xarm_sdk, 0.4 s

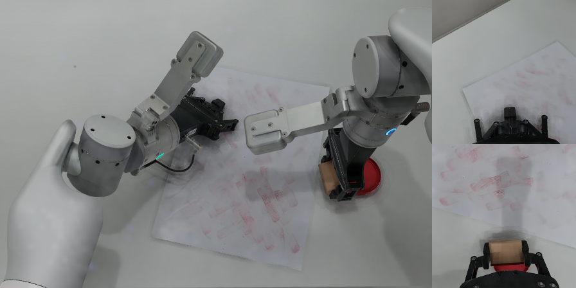R 570 -101 38, -2 8 -100, 99 15 -1, 45. L 693 63 11, 63 -52 -58, -64 -77 0, 0. Camera 271 59 722, 45 1 -89, 1 -100 0
right.set_servo_cartesian([569.9, -101.1, 37.9, -179.5, -4.5, 98.5])
right.set_gripper_position(540)
left.set_servo_cartesian([692.7, 63.1, 11.3, 180.0, -54.5, -39.6])
left.set_gripper_position(0)

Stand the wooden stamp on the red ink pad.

right.set_servo_cartesian([505.9, -142.4, 43.5, -180.0, -26.9, 98.6])
right.set_gripper_position(0)
left.set_servo_cartesian([691.8, 64.1, 8.4, 179.9, -53.9, -39.4])
